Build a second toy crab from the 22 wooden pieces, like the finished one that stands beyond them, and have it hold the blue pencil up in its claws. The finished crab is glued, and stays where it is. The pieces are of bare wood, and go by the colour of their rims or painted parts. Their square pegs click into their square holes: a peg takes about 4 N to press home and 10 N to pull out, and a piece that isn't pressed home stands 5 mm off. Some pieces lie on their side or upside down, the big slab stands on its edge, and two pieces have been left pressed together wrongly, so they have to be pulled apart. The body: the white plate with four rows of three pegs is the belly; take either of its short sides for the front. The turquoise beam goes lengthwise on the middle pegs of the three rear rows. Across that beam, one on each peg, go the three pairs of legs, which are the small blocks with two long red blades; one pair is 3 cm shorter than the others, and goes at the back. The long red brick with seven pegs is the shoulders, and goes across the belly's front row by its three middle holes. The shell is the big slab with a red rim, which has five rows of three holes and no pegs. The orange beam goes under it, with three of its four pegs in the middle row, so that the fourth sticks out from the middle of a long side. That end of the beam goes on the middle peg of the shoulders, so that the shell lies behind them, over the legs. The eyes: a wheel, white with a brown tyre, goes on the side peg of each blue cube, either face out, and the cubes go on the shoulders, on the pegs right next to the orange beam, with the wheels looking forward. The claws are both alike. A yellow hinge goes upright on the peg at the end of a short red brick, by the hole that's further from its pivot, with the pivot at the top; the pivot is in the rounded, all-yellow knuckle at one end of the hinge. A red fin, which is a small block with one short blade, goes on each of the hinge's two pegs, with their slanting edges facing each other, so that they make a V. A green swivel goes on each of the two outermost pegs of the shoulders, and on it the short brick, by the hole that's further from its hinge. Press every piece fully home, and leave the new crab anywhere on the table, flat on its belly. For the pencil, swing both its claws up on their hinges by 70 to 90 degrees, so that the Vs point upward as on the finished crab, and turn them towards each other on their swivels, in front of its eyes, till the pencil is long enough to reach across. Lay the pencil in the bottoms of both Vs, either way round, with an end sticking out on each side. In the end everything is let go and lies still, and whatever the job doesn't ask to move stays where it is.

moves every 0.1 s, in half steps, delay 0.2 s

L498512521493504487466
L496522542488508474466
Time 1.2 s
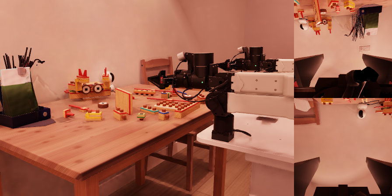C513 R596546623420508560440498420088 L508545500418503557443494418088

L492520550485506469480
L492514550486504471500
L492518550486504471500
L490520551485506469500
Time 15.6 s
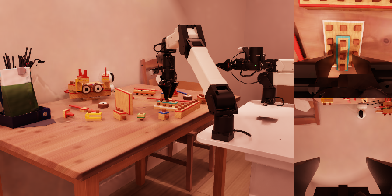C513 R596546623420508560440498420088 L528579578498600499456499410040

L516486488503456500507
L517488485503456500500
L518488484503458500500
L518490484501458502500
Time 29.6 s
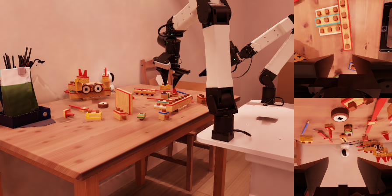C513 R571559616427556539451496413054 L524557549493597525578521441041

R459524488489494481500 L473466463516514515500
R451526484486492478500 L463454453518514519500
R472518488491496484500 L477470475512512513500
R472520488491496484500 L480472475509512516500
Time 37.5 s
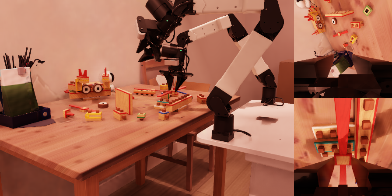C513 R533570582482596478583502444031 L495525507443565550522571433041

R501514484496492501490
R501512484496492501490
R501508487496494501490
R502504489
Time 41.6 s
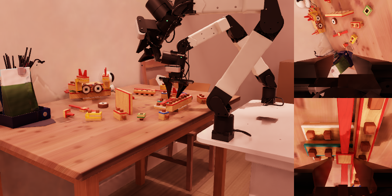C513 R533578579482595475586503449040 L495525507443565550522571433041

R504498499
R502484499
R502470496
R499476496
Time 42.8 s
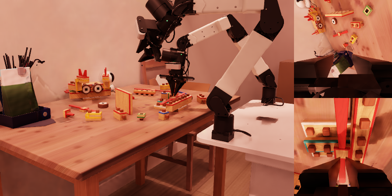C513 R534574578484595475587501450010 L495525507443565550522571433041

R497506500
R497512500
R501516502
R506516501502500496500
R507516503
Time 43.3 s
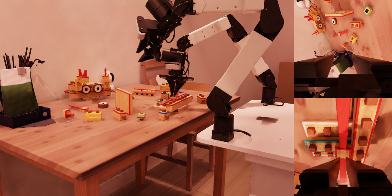C513 R534575578483595475586502450010 L495525507443565550522571433041

R507518503
R508522504503500493500
R506520505503502493500
R508524504503502493500
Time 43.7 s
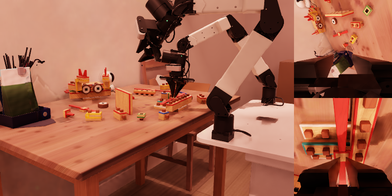C513 R534576578483595475587502450010 L495525507443565550522571433041

R509526506504500492500
R509524506504500492500
R509522506504500495500
R509520506504502495500
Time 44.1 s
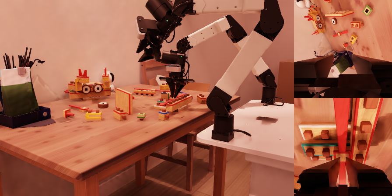C513 R534577578484595474587501450010 L495525507443565550522571433041

R509516506504502495500
R509516506504500495500
R509518506504500495500
R508516504504500495500
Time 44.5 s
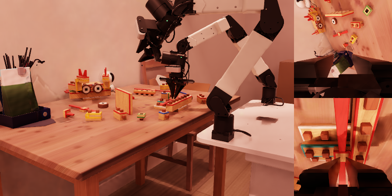C513 R534578578484595475587501450010 L495525507443565550522571433041

R508514504504500495500
R508514504
R508514504
R505514504
R505514504
R505514504
R508514504
R508512504
R505512504
R505514504
R498500501500500500500
R492486499499500506500
R491462509499504506500
R493438517501508504500
R488440545497518507500
R485458565497528510500
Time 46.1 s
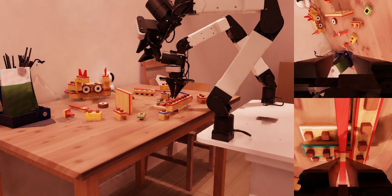C513 R534576579484596476586501449010 L495525507443565550522571433041

R488476558497528507500
R484480556499528508540
R481478563497530510540
R481480563498528511530
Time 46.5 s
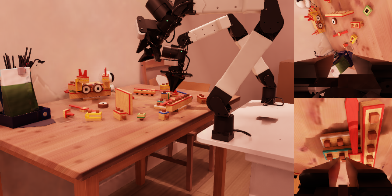C513 R533571590479595479577503437017 L495525507443565550522571433041

R481482563498528511511
R479482567497530512500
R481482563498526511500
R481482563498528511500
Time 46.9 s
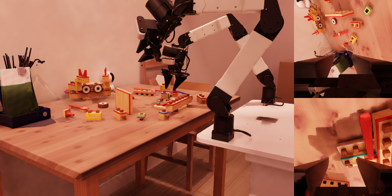C513 R532571601472594483564505424053 L495525507443565550522571433041

R481482566497530512500
R481484563498528511500
R481488566498528511500
R478490568498530514500
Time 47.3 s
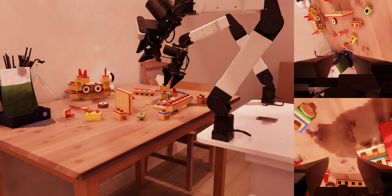C513 R530570613465593488549507413053 L495525507443565550522571433041

R480488564498526514500
R480488564499526513500
R479490570497530512500
R481488566498528511500
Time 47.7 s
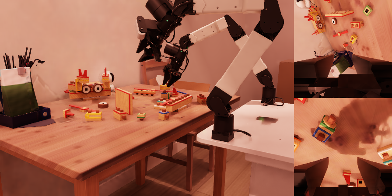C513 R529571624460591494533509406053 L495525507443565550522571433041

R480488568499528513500
R479490570498528514500
R481490566498526514500
R480490568499528516500
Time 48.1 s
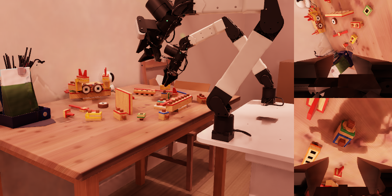C513 R526573638455589501513508401053 L495525507443565550522571433041

R477490574499530516500
R479490567501526514500
R482492570501528514500
R480492574499530516500
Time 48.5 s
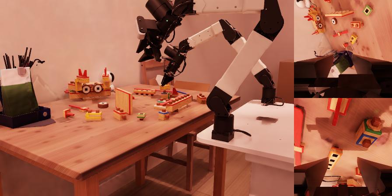C513 R525574649451587509495508400053 L495525507443565550522571433041

R482492570499526516500
R484492566499526516500
R480490561499524516500
R481492558501522514500
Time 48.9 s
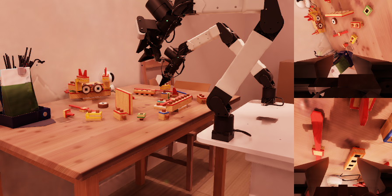C513 R522577660448584517478506403053 L495525507443565550522571433041

R485490548501518512500
R485492538500514510500
R485492531501510509500
R486494528501508509500
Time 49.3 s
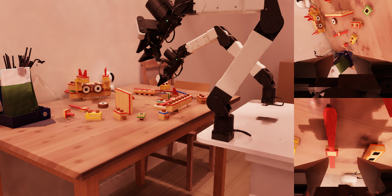C513 R520578668447582522467504406053 L495525507443565550522571433041

R488492524501508509500
R488490524501506509500
R488488524503506508500
R488490524503506508500
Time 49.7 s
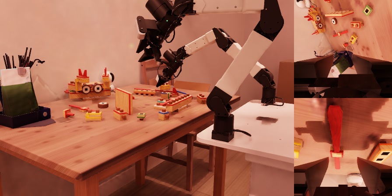C513 R520580671447581523463503407053 L495525507443565550522571433041

R488490521503506508500
R490488517502504506500
R491484511502502506500
R494484509502502506500
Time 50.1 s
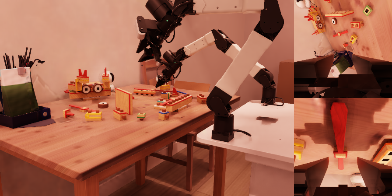C513 R519582673446581525460502408053 L495525507443565550522571433041

R495486506
R493484507
R493482507504500505500
R495484506
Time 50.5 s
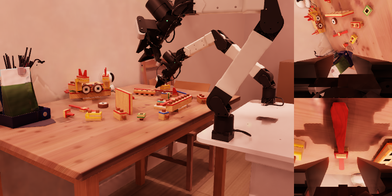C513 R518582674446580525460502408054 L495525507443565550522571433041

R498490504
R497490502
R497492502
R498494501
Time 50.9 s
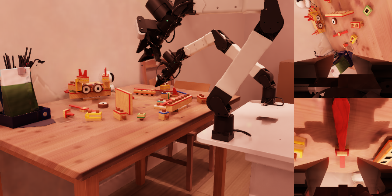C513 R518581675445579526459502409054 L495525507443565550522571433041

hold
hold
hold
hold
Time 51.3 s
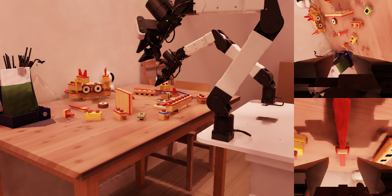C513 R518580675445579527459502409054 L495525507443565550522571433041

R485520506
R469540512
R473552510
R480552502
R484532499
R489522498
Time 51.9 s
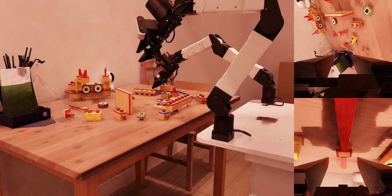C513 R513586678444578527460503409054 L495525507443565550522571433041

R495520496
R499518496
R501516494498502497465
R501514494499502498465
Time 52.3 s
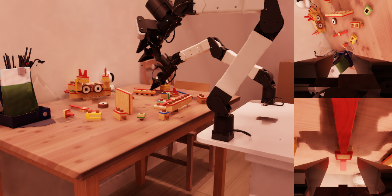C513 R511587678444578527460503408054 L495525507443565550522571433041

R501514494499502498479
R504516495
R505516496
R506514498
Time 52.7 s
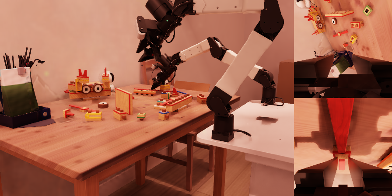C513 R510586678443577527460502408020 L495525507443565550522571433041

R506514498
R506480495
R507446493
R511428460498484494500
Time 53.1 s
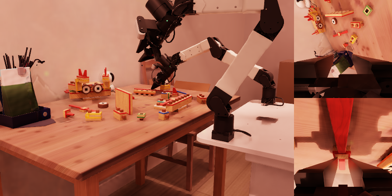C513 R510586678443577527459502409020 L495525507443565550522571433041

R506412434500468497500
R500422421503460500500
R501444420503460500500
R502460434501468502500
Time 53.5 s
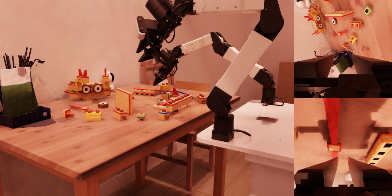C513 R514577670446582521468503405020 L495525507443565550522571433041

R501460437501468502500
R502456432502466503500
R500458436502468503500
R499460434501468504500
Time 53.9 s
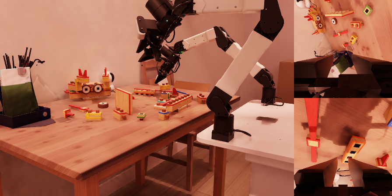C513 R517573656447584508491503400020 L495525507443565550522571433041

R503462429501466504500
R503464436501468504500
R501464433500468507500
R504468428499466506500
